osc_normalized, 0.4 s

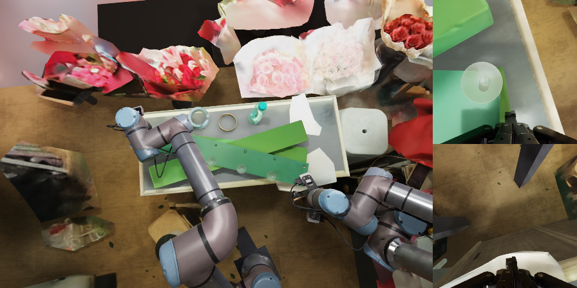R 222 -12 75, 0 0 -100, 60 80 0, 0. L 761 484 67, 0 0 -100, 62 78 0, 0. Camera 444 295 1176, 13 -6 -99, -43 -90 0

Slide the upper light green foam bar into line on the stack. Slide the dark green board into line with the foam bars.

[0.055, 0.001, 0.003, 0.000, 0.000, 0.007, 1.00, 0.001, 0.000, 0.001, 0.000, 0.000, 0.000, 1.00]
